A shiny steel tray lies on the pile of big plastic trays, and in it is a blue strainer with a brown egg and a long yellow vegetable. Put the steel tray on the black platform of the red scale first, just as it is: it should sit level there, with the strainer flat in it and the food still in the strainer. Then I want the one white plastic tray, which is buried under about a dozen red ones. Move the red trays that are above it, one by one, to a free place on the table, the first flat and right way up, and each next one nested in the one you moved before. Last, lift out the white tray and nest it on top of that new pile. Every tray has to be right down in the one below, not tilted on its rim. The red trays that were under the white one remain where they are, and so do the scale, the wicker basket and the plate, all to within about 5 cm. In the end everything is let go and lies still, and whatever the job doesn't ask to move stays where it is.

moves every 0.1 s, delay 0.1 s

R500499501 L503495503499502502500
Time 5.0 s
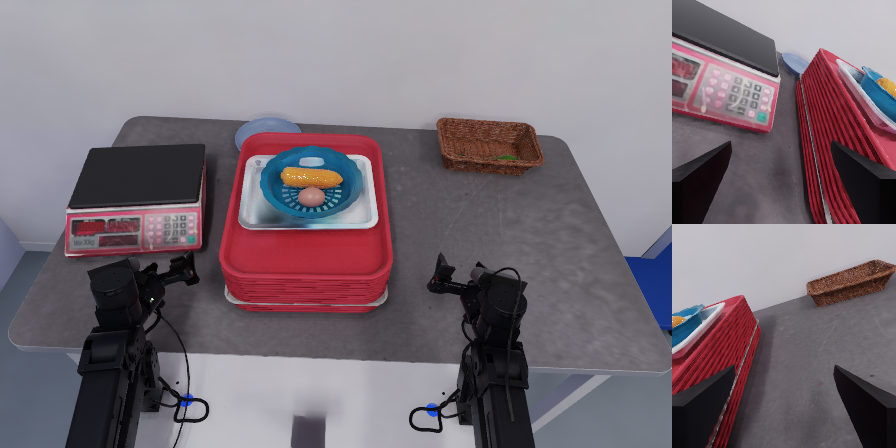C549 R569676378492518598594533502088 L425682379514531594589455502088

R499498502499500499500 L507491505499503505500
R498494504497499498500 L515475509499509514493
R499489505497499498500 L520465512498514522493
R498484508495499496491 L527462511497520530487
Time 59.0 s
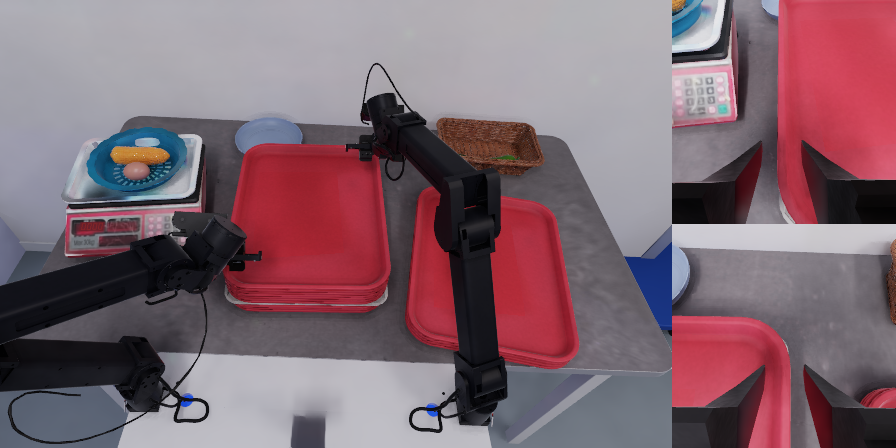C549 R533676458499577564600500501035 L450677383499566575600501500034

hold
R500503500 L500503500
R500506500 L500506500
R500513500 L501513500
R500517501 L501517501
R500514501 L501514501
R500508502 L501509501
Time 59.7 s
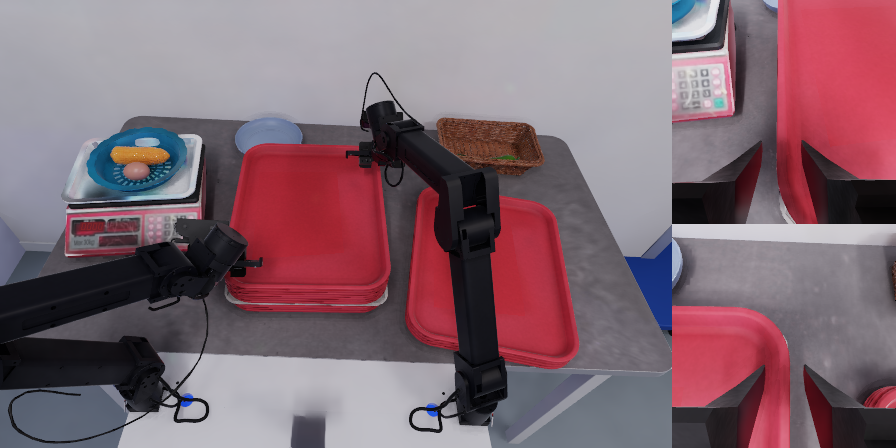C549 R534682457500577563600500501035 L450683382499567575600501500034

R499503502 L500504501
hold
hold
hold
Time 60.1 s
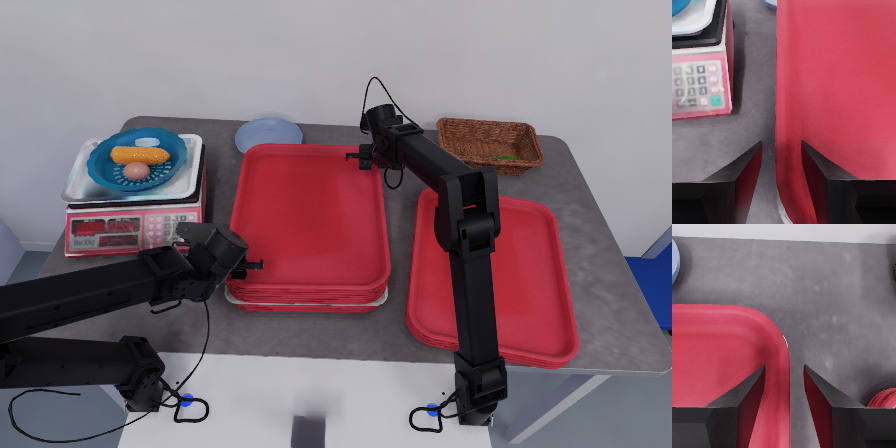C549 R534683458500577564600500501035 L450684382499566575600501500034

hold
R500501500500500500465 L500501501500500499466
R500501500500500500465 L500500501500500499466
R500500500500500500480 L500500500500500500480
R500500500500500500490 L500500500500500500489
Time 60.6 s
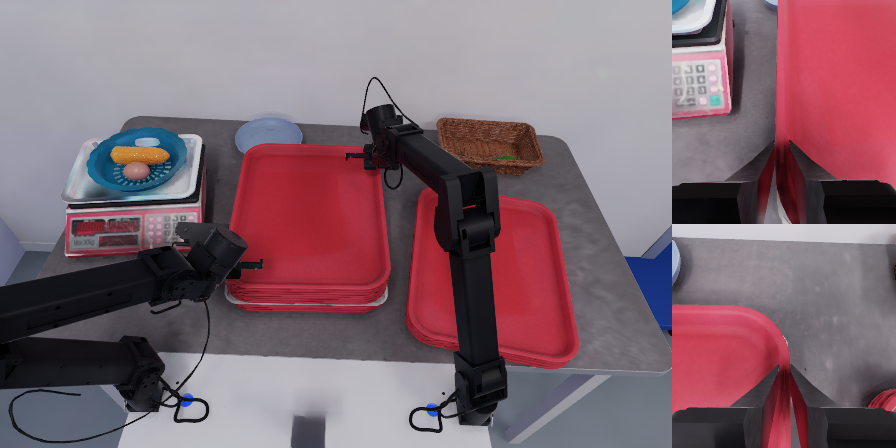C549 R534683458500577564600500501010 L450684383500566575600500500012

R500500500500500500490 L500500500500500500489
R500500499500500500490 L500500500500500500489
R500494499 L500494500
R500488500 L500488500
R503478499 L503478499
R506469499 L506471499
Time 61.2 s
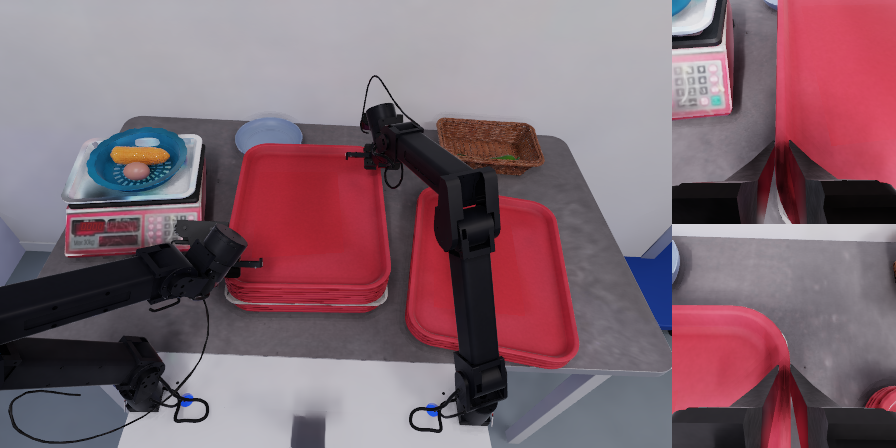C549 R534682457500578563600500500010 L450682382500567574600500500012

R521471496 L520475497
R535476493 L533481495
R550484488502501500490 L546488492501501500490
R556488486502501500490 L551491491
